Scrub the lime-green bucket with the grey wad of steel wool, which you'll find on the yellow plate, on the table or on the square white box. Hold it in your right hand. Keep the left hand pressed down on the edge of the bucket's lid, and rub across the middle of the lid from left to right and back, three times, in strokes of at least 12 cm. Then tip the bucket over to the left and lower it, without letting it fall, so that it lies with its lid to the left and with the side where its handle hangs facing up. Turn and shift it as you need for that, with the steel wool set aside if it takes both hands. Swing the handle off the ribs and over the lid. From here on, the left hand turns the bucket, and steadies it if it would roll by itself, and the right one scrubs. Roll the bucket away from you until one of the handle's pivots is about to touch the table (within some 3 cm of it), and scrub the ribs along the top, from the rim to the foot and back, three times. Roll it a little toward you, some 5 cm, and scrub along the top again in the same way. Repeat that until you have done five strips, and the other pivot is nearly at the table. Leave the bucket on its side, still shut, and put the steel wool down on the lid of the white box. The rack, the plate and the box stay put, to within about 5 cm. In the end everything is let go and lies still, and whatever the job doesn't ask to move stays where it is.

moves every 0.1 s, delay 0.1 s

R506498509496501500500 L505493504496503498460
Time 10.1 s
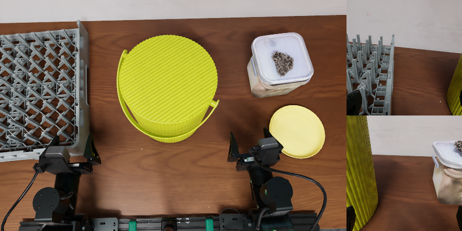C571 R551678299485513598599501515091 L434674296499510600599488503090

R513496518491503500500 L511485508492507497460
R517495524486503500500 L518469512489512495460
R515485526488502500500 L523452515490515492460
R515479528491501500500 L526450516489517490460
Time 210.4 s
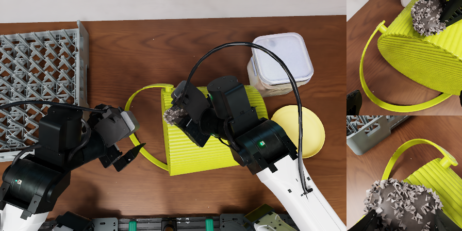C571 R503654303438569538557505582044 L477651294560563549556511418090

R500496501
R500497500
R500497500
R500497500
R500498500
hold
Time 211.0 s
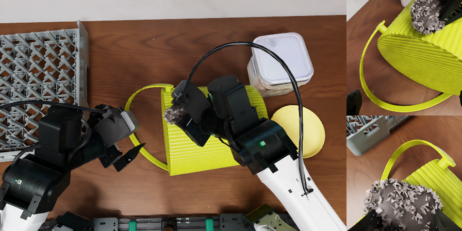C571 R503653303438568539557505582044 L477651294560563549556511418090

hold
hold
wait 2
R508489505
R516479511
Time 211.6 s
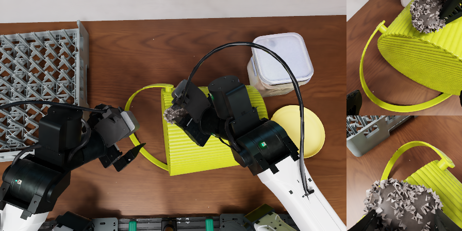C571 R504652303439568540558504582044 L477651294560563549556511418090

R521479515499501500500
R521490516498501500500
R521503516496503499500
R521507516496504499500
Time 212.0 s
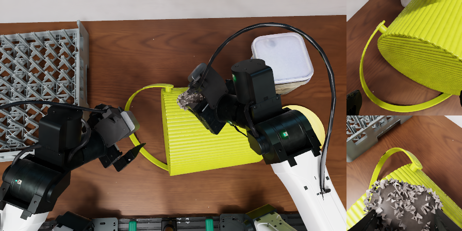C571 R513644310442567546563502578044 L477651294560563549556511418090

R522508516495505499500
R523508516495505499500
R523508516495506500500
R522508516496506500500
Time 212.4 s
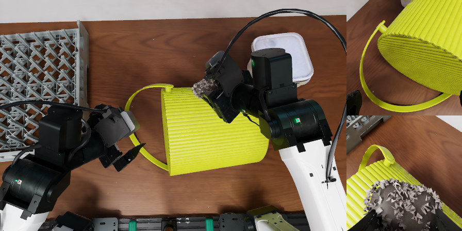C571 R522645317447568550570502571044 L477651294560563549556511418090

R522508516495506500500
R522509517495506500500
R523509518495506500500
R523510517495506500500
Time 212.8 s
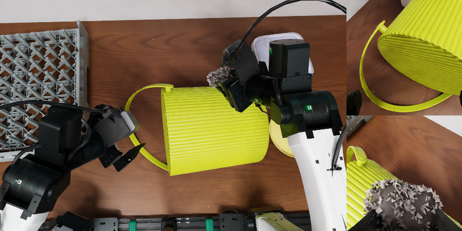C571 R532645324453569555577502563044 L477651294560563549556511418090

R523509517495506500500
R523509517495506500500
R524510517495507500500
R525511518495507500500
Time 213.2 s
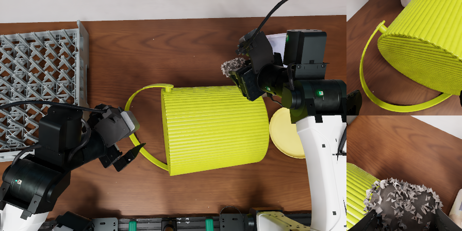C571 R540645330459570558583503556044 L477651294560563549556511418090

R525512518495508499500
R526514518495508499500
R526516518495509499500
R527517519495509499500
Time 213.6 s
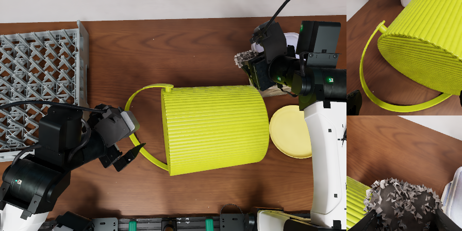C571 R549647336465572560588502548044 L477651294560563549556511418090

R526519520495510499500
R526521520496511500500
R525523519495511500500
R525526518495512500500
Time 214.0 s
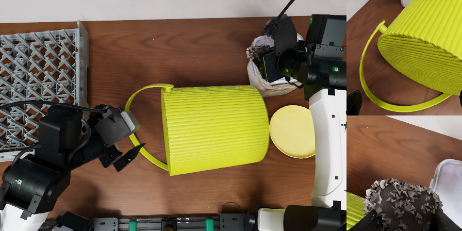C571 R558650343473573563592501539044 L477651294560563549556511418090

R525530518494512500500
R524531516494512501500
R524535514493512501500
R524537514493512501500
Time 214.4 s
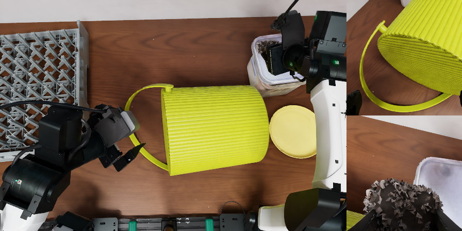C571 R565654349481573566596499529044 L477651294560563549556511418090

R523540513493512501500
R523543512492513502500
R523545510491513502500
R523546510491513502500
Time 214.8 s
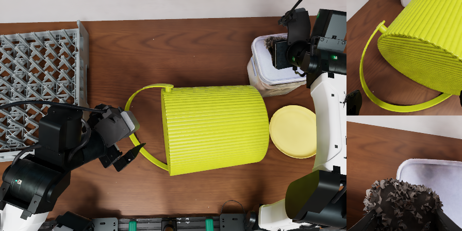C571 R573660355489573568598498518044 L477651294560563549556511418090

R524546510491513502500
R523545509492512502500
R516538504492509502500
R512536502493507502500
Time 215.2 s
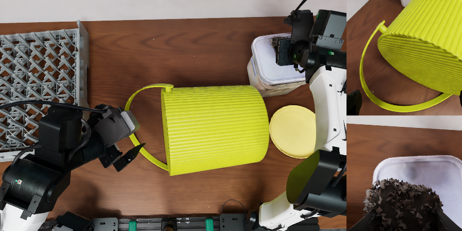C571 R580667360497575567600498507044 L477651294560563549556511418090

R509535502494506502500
R509537502494505502500
R506538498492505502500
R504537497492504502500
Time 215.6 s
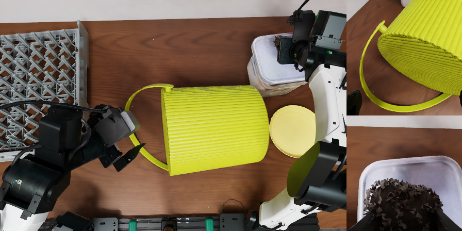C571 R583671362499574567600498504044 L477651294560563549556511418090

R503534497493503502500
R502534496494502503500
R502535495493502503500
R502536495493502503500
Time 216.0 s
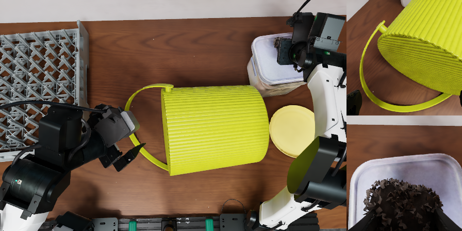C571 R584673363500574567600497503044 L477651294560563549556511418090

R501535496493501503500
R500533495493501503500
R499530494493501502500
R498527494494501502500
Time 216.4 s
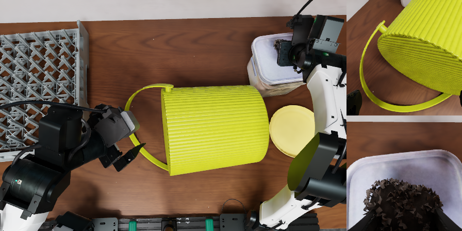C571 R585676363501575567600497502044 L477651294560563549556511418090

R498526494494501502500
R498525494494501502500
R498525494494501502500
R498521495495501502500
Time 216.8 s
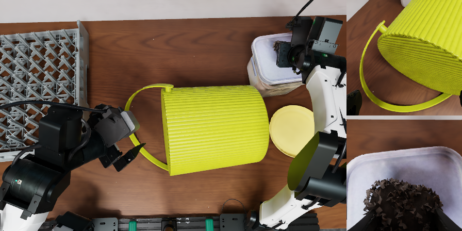C571 R585679363500576565600498502044 L477651294560563549556511418090

R498514497496501502500
R499505499
hold
hold
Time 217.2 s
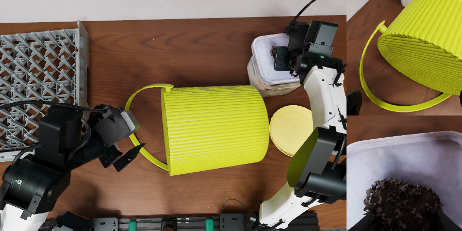C571 R584682362500578563600499501044 L477651294560563549556511418090

hold
R499499500500500500540
R500499500500500500540
R500499500500500500528
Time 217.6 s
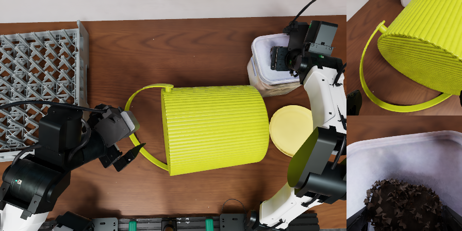C571 R584682362500578563600500501083 L477651294560563549556511418090

R500499500500500500508
hold
hold
hold
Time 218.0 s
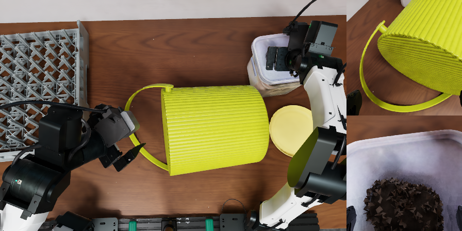C571 R584682362500578562600500501090 L477651294560563549556511418090

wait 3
R500488491
R500477481
R500461472
R501446466505499498500
R501442462506499498500
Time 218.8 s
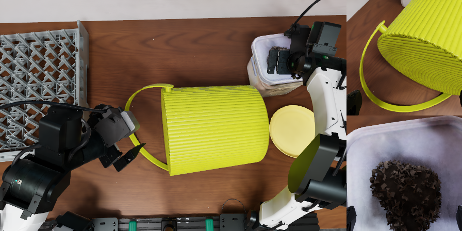C571 R585676354500580560600501499090 L477651294560563549556511418090

R499448461504498499500
R497456464503497499500
R497459469503497499500
R498467482505497498500
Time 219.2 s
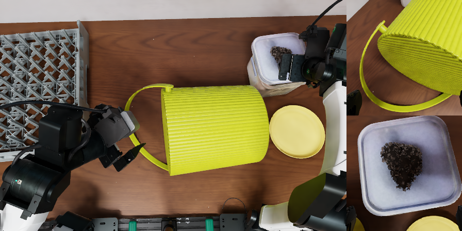C571 R585664341500581558600501498090 L477651294560563549556511418090

R499474494506497498500
R498482499505497499500
R498486499504497499500
R498486500504497499500
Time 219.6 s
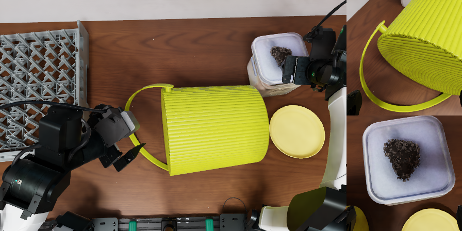C571 R585660340501580559600500498090 L477651294560563549556511418090

R499486500504497499500
R499487500504497499500
R499491499503498499500
R499495499
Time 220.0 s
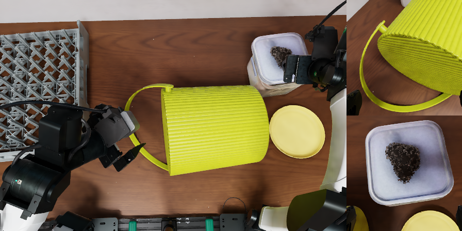C571 R585657340500579562600500501090 L477651294560563549556511418090

R499498500
hold
hold
hold
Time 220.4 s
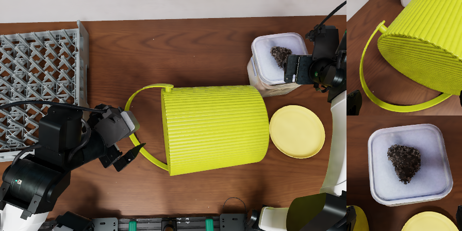C571 R585657339500578562600499502090 L477651294560563549556511418090

hold
hold
hold
hold
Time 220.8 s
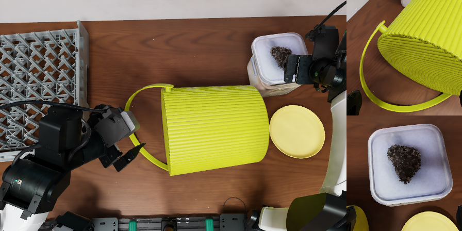C571 R585657339500578562600499502090 L477651294560563549556511418090

hold
hold
hold
hold
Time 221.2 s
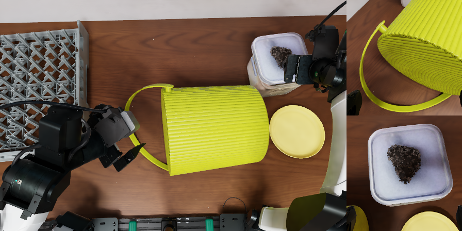C571 R585657339500578562600499502090 L477651294560563549556511418090

hold
hold
hold
hold
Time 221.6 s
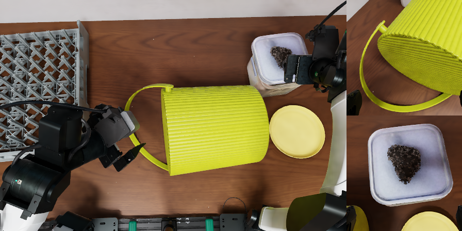C571 R585657339500578562600499502090 L477651294560563549556511418090

done
